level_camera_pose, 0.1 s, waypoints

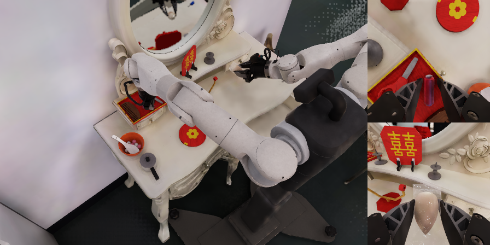R 244 1079 941, -73 51 45, 52 -3 86, 37. L -143 1111 772, 10 100 0, -4 0 -100, 28. Camera 1357, 0 85 52, 100 0 0
R561770485427551545552497586037 L464778443510600500496500400028

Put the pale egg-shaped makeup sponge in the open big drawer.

R561769482425550543549499587000 L464778443510599500496500400029
